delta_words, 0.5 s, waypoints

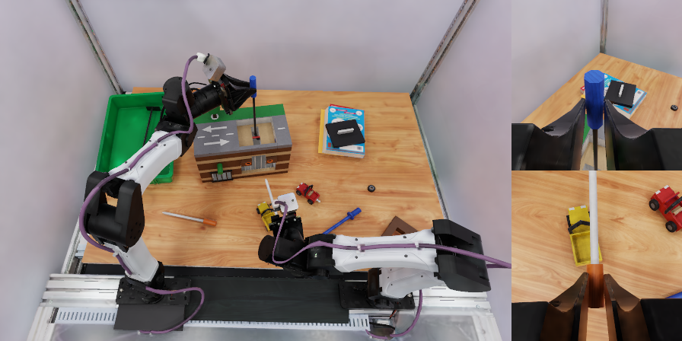R 67 846 322, -20 51 84, 97 -3 25, 16. L -16 615 611, 87 -15 48, 48 -1 -88, 15. Camera 960, 0 86 51, 100 0 0

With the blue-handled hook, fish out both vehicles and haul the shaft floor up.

R left 4 down 2 away 48 tipaway 2 cw 5 tipleft 2 close 16 L down 2 tipaway 0 close 15
